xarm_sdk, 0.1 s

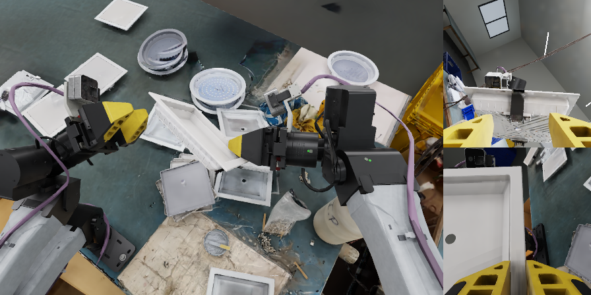R 282 100 285, -39 89 -23, 55 2 -84, 12. L 212 256 336, 76 -54 35, -45 -5 89, 43. Camera 95 1 689, 37 26 -89, 57 -82 0
right.set_servo_cartesian([281.7, 100.0, 284.9, -105.4, -29.8, 31.1])
right.set_gripper_position(107)
left.set_servo_cartesian([212.0, 255.6, 335.6, 68.3, -16.4, 61.2])
left.set_gripper_position(385)

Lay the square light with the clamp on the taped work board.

right.set_servo_cartesian([263.9, 110.7, 249.9, -113.2, -37.0, 38.0])
right.set_gripper_position(0)
left.set_servo_cartesian([209.8, 253.6, 330.8, 68.3, -15.9, 60.0])
left.set_gripper_position(387)
